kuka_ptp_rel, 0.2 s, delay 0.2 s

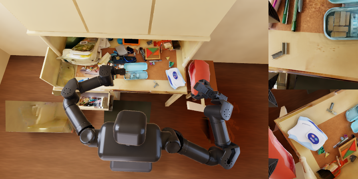R joints 54 -65 -77 -132 -16 42 72, 372 -457 249, 52 21 -83, 80 -47 38, 94. L joints 95 139 89 -105 3 68 -76, 480 183 59, 0 0 -100, -100 -7 0, 94. Camera 27 -21 1231, 30 1 -95, 3 -100 0

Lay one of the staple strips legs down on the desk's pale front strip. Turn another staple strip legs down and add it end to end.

R: PTP_REL {A1 6.91, A2 -10.84, A3 -1.16, A4 5.61, A5 2.81, A6 -7.98, A7 0.18}
